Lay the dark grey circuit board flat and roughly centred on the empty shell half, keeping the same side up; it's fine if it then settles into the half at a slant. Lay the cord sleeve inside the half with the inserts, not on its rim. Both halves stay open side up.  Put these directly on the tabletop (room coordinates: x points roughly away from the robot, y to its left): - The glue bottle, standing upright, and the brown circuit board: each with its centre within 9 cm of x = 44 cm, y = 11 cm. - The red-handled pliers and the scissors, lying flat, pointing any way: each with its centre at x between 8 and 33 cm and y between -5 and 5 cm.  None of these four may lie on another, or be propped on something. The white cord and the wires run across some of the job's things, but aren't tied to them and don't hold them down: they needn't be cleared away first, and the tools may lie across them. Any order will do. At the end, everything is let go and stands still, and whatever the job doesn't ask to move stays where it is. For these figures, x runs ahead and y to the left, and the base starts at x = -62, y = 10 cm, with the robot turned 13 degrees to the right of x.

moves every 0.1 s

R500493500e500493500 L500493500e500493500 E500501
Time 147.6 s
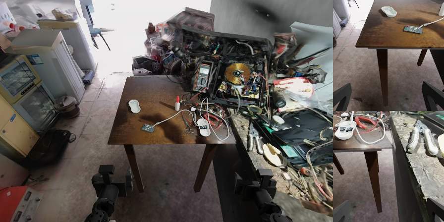C544 R580661323505540592600499495089e568645165 L451655326499534594600500501089e460646167 E500544

R499482501e499486501 L496485501e498486501
R499476502e499480501 L496479501e498480501
R499475501e500478501 L498477501e499478500
R498474501e500478501 L499477500e499477500
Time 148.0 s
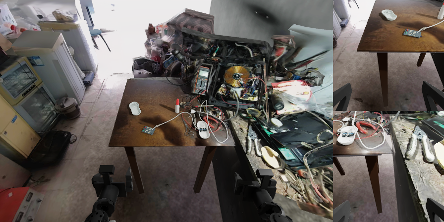C544 R578663323504540592600499496089e567647165 L449657326499534594600500501089e459648167 E500544

R499474501e500478501 L500477500e500477500
R499474501e499477501 L499477500e499477500
R499474501e499477501 L499477500e500477500
R499474501e499477501 L499477500e499477500
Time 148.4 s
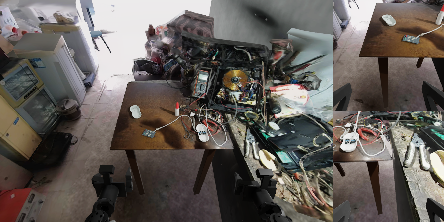C544 R581658325504540592600499496089e571642167 L452652327498534594600500502089e463643168 E500544

R499474501e500477501 L500476500e500477500
R499475501e500477501 L500476500e499477500
R500475501e500477501 L499477500e500477500
R500475501e500477501 L499477500e500477500
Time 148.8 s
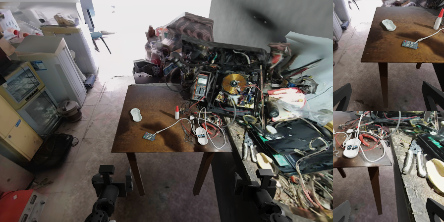C544 R581658324504540592600499495089e569642165 L452652327499534594600500501089e462643167 E500544

R499475501e500477501 L499477500e500477500
R499476501e500477501 L499477500e499477500
R499475501e499477501 L499477500e499477500
R500475501e499477501 L500477500e500477500
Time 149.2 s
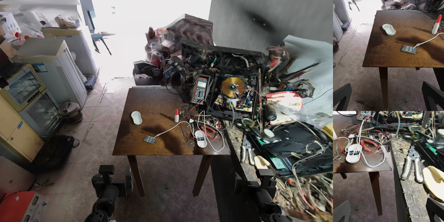C544 R580659327504540592600499496089e570643169 L451653329498534594600500502089e462644170 E500544

R500475501e500477501 L500476500e500477500
R499475501e500477501 L499476500e500477500
R499475501e500478501 L499477500e499477500
R499482501e500485501 L500484500e499484500
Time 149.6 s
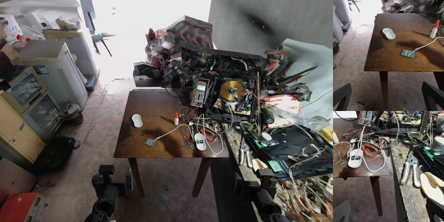C544 R580659323504540592600499496089e570644165 L452654325498534594600500502089e463645166 E500544

R499489501e500491501 L500491501e500491501
R500496500e500496500 L500496501e500496500
R500498500e499498500 L499498500e500498500
Re500498500 L499498500e500498500
R500498500
hold
hold
hold
hold
R500498500
R500498500
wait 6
B505501501
B510502501
